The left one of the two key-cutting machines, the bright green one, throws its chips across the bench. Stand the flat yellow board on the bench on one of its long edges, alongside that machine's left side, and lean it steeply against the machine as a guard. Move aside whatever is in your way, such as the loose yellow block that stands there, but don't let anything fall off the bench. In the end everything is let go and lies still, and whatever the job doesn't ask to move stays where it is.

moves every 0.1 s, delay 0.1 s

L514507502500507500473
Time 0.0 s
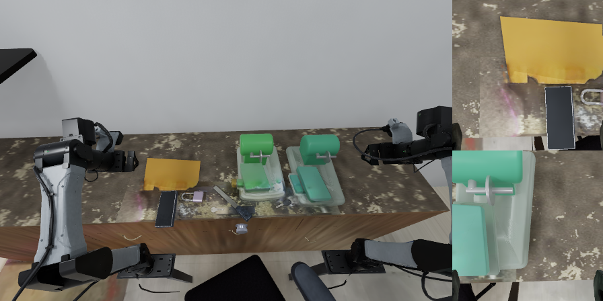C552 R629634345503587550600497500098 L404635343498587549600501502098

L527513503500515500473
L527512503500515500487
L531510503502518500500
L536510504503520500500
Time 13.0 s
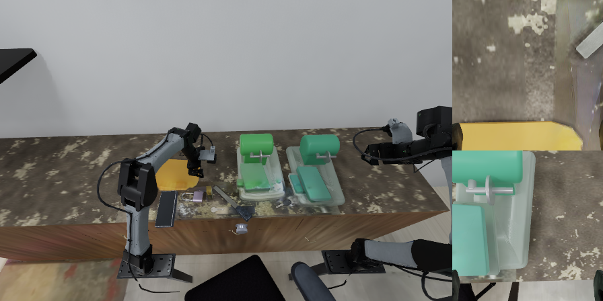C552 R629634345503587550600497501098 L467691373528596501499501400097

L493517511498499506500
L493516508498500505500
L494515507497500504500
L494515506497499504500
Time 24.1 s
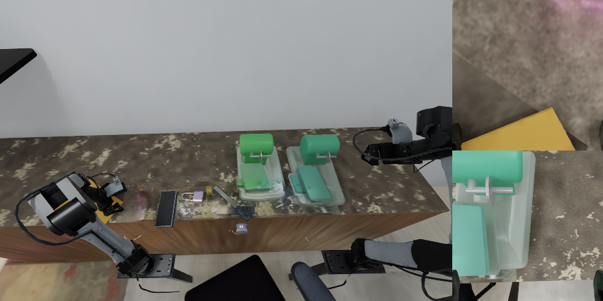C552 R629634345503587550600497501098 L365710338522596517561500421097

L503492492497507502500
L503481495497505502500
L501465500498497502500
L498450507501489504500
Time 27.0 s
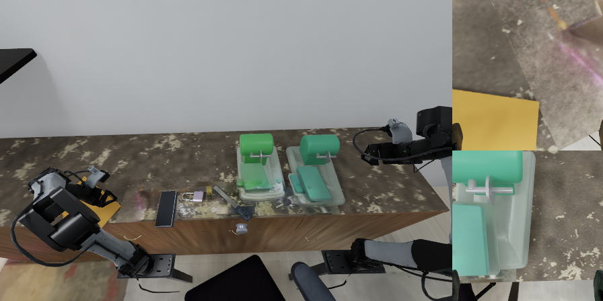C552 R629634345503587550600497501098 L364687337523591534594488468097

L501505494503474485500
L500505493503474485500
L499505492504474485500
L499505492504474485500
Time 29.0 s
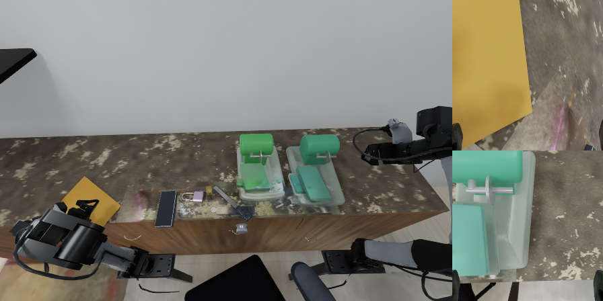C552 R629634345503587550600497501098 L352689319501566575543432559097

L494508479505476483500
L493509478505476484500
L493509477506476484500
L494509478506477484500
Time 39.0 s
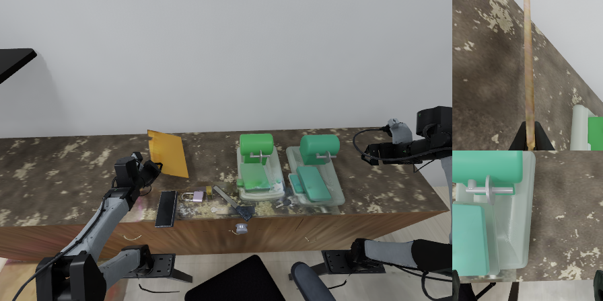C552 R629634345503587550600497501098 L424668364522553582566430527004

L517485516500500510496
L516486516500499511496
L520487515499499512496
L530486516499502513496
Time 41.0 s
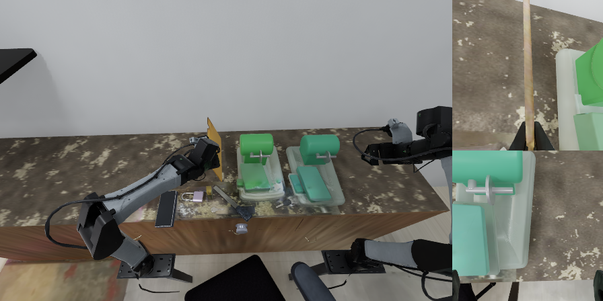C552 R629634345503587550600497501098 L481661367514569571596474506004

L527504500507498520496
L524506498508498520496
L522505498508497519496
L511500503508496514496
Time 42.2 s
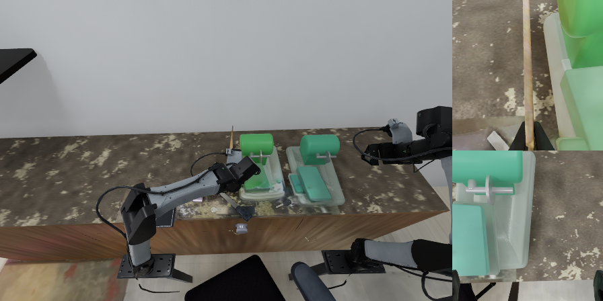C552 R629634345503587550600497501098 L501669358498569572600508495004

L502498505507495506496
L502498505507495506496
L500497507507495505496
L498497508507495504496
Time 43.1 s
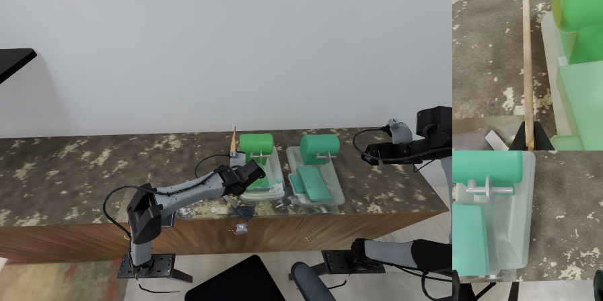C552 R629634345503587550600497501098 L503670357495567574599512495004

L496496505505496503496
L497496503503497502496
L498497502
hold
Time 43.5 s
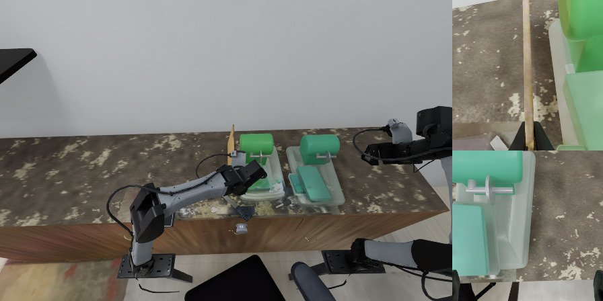C552 R629634345503587550600497501098 L502669358491564576599515499004

hold
hold
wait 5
L504506500500500501496
L508512500501500503496
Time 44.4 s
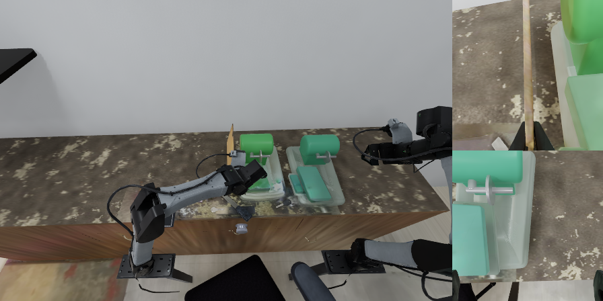C552 R629634345503587550600497501098 L502669358490563577599516500004

L511518500501500505496
L511519499502500506496
L508515500502500505496
L504510501502499504496
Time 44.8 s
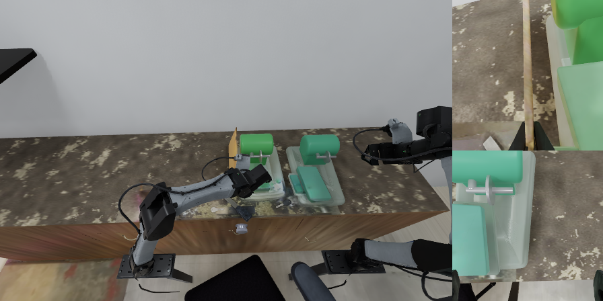C552 R629634345503587550600497501098 L506675358487563577598521499004

L503510501
L502511501500499503496
L504511499500500504496
L505512499500500506496
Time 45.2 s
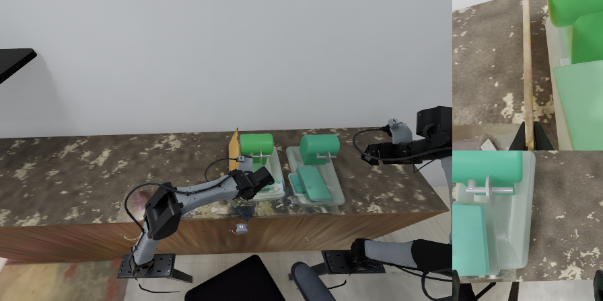C552 R629634345503587550600497501098 L507677359485561578597524500004

L503512499499500505514
L501511500499500503508
L499509499498500502519
L499505499498500501512
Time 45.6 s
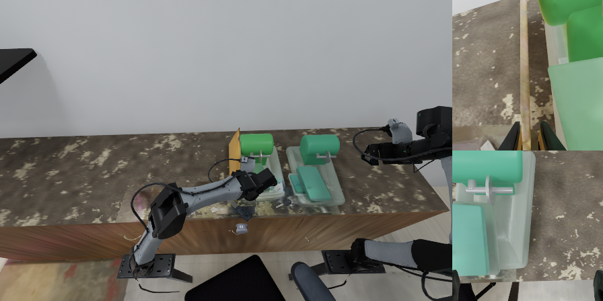C552 R629634345503587550600497501098 L508678359483559579596527500016

L500500494498500501507
L501497490
L504490481
L507484475
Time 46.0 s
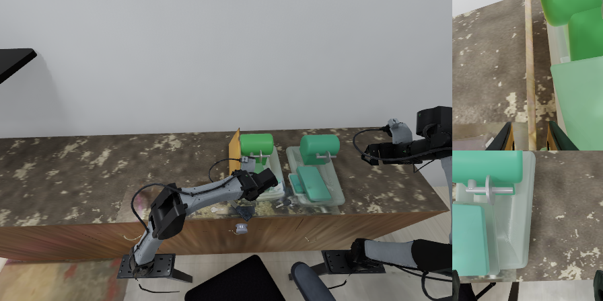C552 R629634345503587550600497501098 L508676357481560578596529500025

L509476469
L510471466500499496500
L505469465500498496540
L501469466501498496540
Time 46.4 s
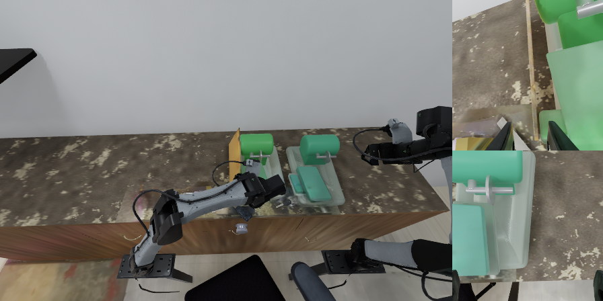C552 R629634345503587550600497501098 L510665346482560578595531498035

L488468472500498496540
L476464477500498496533
L478471486500498495522
L485475493501498493506
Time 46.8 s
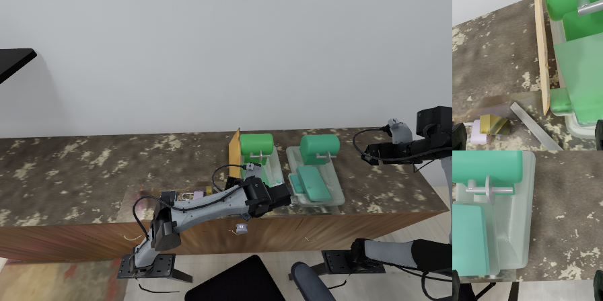C552 R629634345503587550600497501098 L507655337481560578595531499096

L491489496500499496500
L494499496
L495501496
L495501496
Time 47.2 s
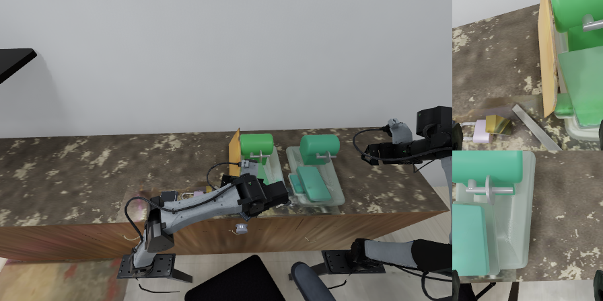C552 R629634345503587550600497501098 L506651337483559579596527501096

L495501497
L495500497
L497500498
L498500498
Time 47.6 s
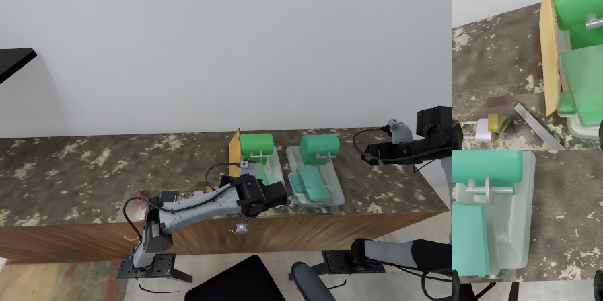C552 R629634345503587550600497501098 L505651336482559579596528501096

hold
L500502499
hold
hold
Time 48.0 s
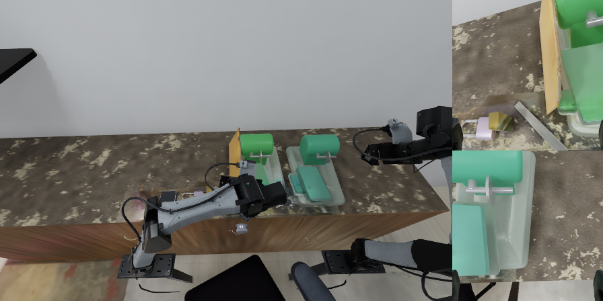C552 R629634345503587550600497501098 L504651336483560578596527500096

hold
hold
hold
hold
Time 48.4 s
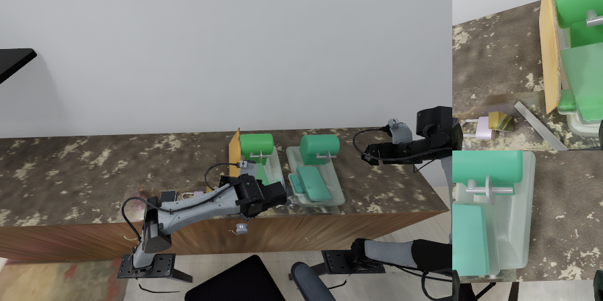C552 R629634345503587550600497501098 L504652336483560578596527500096

hold
hold
hold
hold
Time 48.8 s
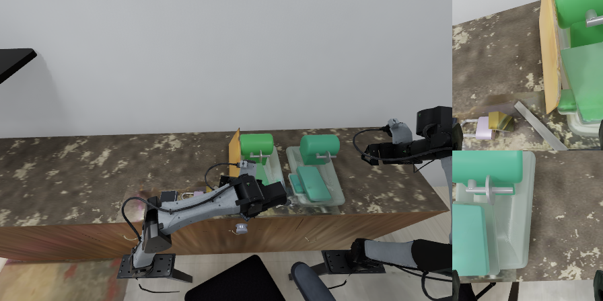C552 R629634345503587550600497501098 L504652336483560578596527500096

hold
hold
hold
hold
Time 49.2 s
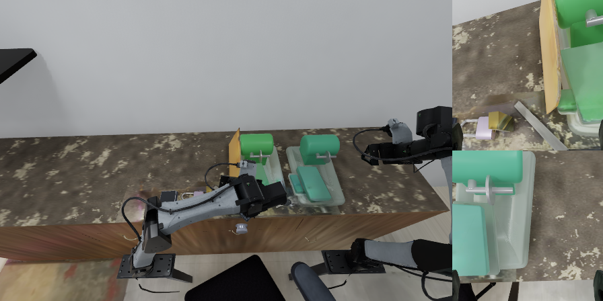C552 R629634345503587550600497501098 L504652336483560578596527500096

done
